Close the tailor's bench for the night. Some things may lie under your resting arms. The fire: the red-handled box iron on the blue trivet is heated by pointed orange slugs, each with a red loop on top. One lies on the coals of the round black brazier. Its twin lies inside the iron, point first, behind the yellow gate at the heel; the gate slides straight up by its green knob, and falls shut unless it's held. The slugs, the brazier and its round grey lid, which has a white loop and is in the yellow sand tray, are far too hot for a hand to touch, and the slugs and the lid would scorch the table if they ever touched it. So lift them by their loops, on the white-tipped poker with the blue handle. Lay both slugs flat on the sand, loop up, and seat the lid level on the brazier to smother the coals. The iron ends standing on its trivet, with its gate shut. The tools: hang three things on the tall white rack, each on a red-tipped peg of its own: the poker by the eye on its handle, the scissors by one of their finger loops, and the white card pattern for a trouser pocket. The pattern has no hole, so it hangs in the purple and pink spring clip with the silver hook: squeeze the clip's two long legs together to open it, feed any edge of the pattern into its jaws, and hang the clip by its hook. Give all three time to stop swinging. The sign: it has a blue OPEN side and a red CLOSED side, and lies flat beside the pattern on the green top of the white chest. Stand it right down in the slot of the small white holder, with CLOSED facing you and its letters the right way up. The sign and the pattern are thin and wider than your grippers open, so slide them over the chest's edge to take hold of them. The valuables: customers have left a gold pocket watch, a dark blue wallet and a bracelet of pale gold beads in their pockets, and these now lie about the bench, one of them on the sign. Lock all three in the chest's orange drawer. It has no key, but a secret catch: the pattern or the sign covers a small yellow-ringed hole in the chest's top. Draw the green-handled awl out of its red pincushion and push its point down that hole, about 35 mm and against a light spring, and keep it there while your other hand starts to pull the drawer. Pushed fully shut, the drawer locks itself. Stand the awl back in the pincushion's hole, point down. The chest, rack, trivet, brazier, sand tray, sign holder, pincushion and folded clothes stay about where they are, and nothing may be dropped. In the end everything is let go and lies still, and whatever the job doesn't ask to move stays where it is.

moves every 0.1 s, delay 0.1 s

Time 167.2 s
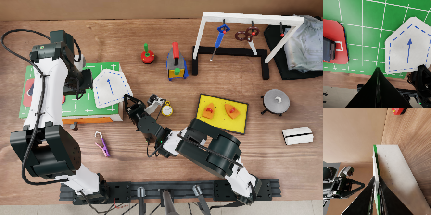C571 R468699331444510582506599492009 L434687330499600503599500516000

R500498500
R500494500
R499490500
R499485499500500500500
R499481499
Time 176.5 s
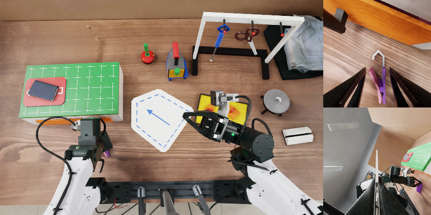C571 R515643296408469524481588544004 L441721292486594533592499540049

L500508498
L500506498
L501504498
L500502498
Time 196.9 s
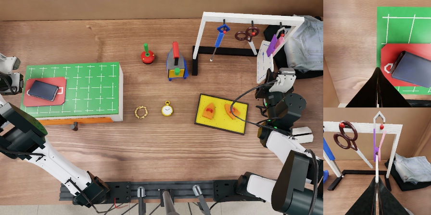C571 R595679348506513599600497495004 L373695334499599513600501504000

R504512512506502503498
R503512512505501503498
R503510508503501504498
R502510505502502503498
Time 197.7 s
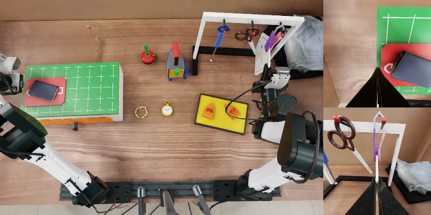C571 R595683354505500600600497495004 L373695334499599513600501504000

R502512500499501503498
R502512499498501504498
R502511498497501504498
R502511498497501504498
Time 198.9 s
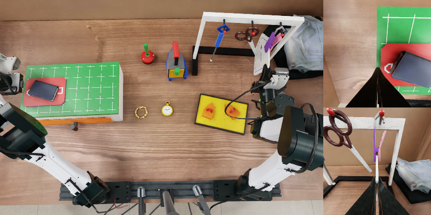C571 R596685355506499600600499494004 L373695334499599513600501504000

R500501498
hold
hold
hold
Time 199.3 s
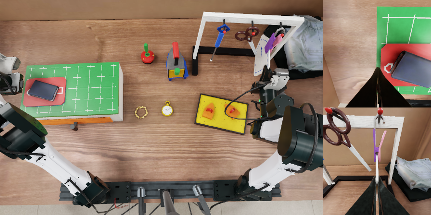C571 R596686355507500600600500493004 L373695334499599513600500504000

hold
R499500499500499500528 L500507499501501500500
R499499499500499500528 L500514497501502500500
R500499500500500500517 L501513496
R500497501 L502503496
R501497488 L507502497
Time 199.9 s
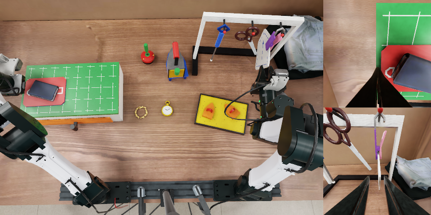C571 R596686354507500600600500493030 L373698335499599513600501504000

R501497475 L513502498
R494493466495500500500 L519502498
R490488464491499500500 L523502497
R488480467492499499500 L526502498
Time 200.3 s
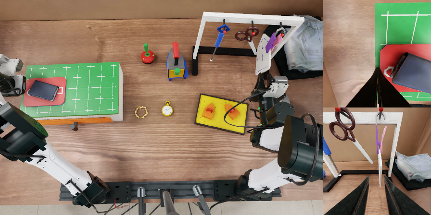C571 R594688346506508599600502493030 L374698334498599515600502503000

R481476475493498497500 L529502500
R473480482490497497500 L531502500499501498500
R470479486490497497500 L532503500
R470474490493497496500 L533502500
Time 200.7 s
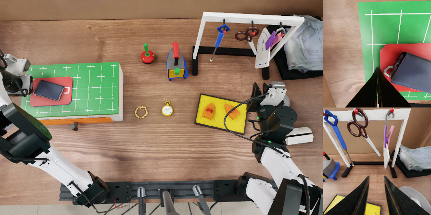C571 R585685335501525597600503498030 L380698335498599514600502502000

R471468494495496495500 L534502500
R470468495495496495500 L535502499
R483473499499499496500 L526502499
R482476499500497496506 L526502499
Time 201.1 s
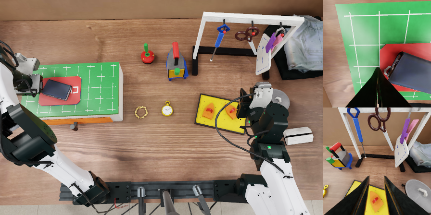C571 R573681330493538592600502507030 L388698335498599514600502501000

R476484495497494497506 L527502498
R467484492496491497500 L533502498
R465482492498489497500 L536502499
R464483492499488498500 L535502499
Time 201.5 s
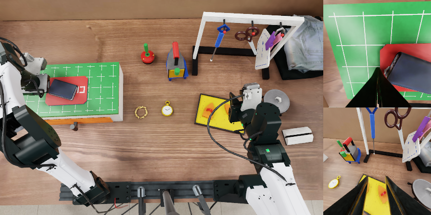C571 R562681326485546588599500517035 L394698336498599514600502502000

R467485493499489498500 L533502498
R466488492499488498500 L533502498
R465488491500488499500 L533502498499498498500
R466489491500488499500 L532502497499497498500
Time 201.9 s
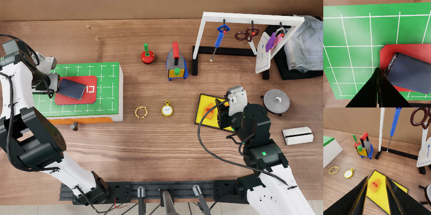C571 R550681321471551581594500533035 L403698336498599514600502501000

R465490490500488499500 L528502497500498498500
R464492490500488499500 L525502497500499499500
R464494489499488499500 L523502497500501499500
R464496489499488499500 L518502497
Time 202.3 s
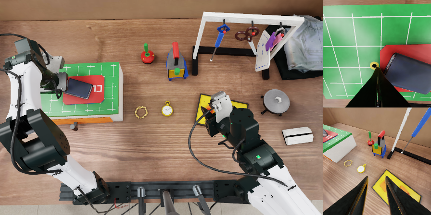C571 R537682315458553574587499550035 L410698337498599514600502502000

R463499489499488499500 L513502496
R463499488500488500500 L510502496
R462499489501488501500 L509502496
R462501488501488500500 L509502496
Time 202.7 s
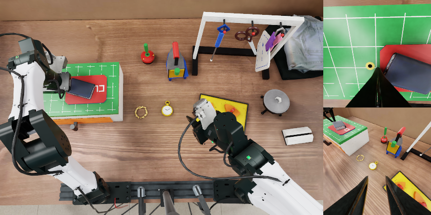C571 R525685308447556564577500564035 L411698337498599514600502502000

R465504487500488500500 L509502496
R475503492500492500500 L508502496
R479502494500494500505 L507502496
R479502494500494500505 L506502496
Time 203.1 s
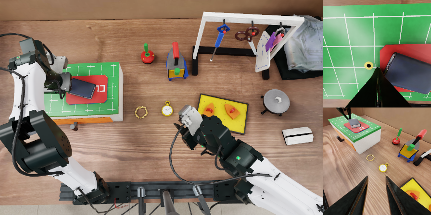C571 R514687304439557556568500574036 L412698337498599514600502502000

R479502494500494500500 L505502497
R482501496500495500500 L504502498
R484499497500495500500 L504502498
R486497498501496501500 L504502498
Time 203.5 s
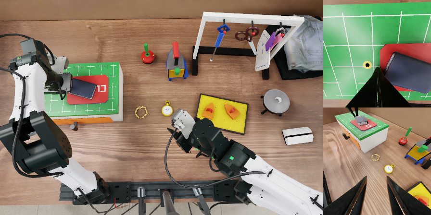C571 R509690301437558551562500578040 L413698336498599514600501502000

R486495499501496501500 L503502498
R486495499501496501500 L503502498
R486496499501496501500 L503502498
R485494499502496502500 L503502498
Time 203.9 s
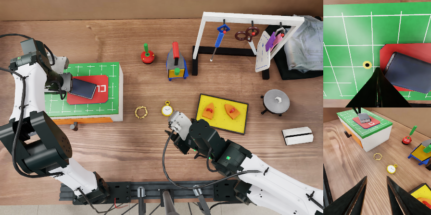C571 R507691300436559549560500580040 L413698336498599514600501502000

R487493500502497501500 L503502498
R490493501501497501500 L503502498
R492492502 L503502498
R493491503 L503502498
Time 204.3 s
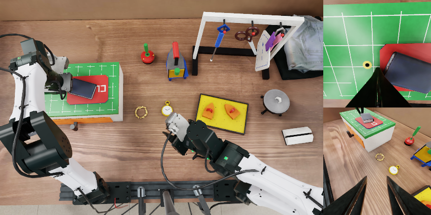C571 R506692299434559547558500581040 L413698336498599514600501502000

R493491504 L503502498
R493491504 L503502498
R494492504 L503502498
R496494503 L503502498
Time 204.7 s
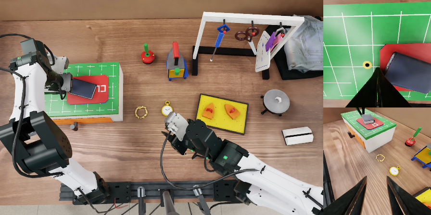C571 R505691299433558546558500582040 L413698336498599514600501502000

R498497501 L503502498
R499498501 L503502498
L503502498
L503502498
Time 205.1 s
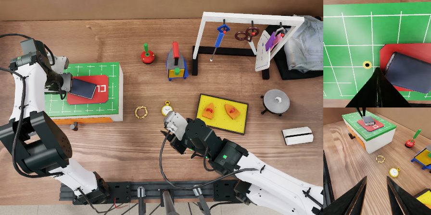C571 R504690299433558547557500582040 L413698336498599514600501502000

L503502498
L503502498
L503502498
L503502498
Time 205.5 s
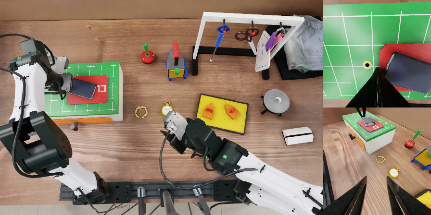C571 R504690299433558547557500582040 L413698336498599514600501502000

L503502498
L503502498
L509502499
L516501499
L524501500499499499500
L530501500
L531501501
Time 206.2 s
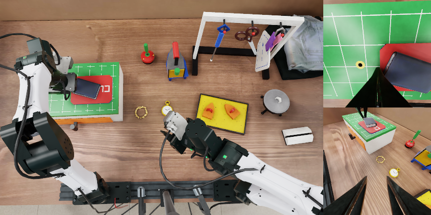C571 R504690299433558547557500582040 L418698336498599514600501501000

L528501500500497499500
L520501500500497499500
L516501500500497499500
L514501500
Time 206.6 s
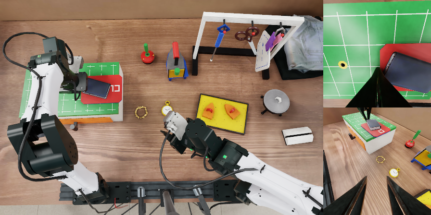C571 R504690299433558547557500582040 L426698337499599513600501502000

L514501500
L513501500
L511501500
L510500500500500499500
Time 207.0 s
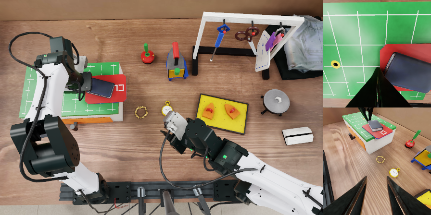C571 R504690299433558547557500582040 L430698337498599513600501503000

L510499500
L510498500500502499500
L508498500
L505498500
